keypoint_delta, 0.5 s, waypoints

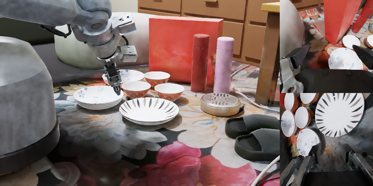R -70 319 879, 14 85 50, 28 45 -85, 45. L -95 223 1355, 80 58 17, 22 -2 -97, 101. Camera 444, 0 36 93, 100 0 0

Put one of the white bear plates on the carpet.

R453556548467502493440496517
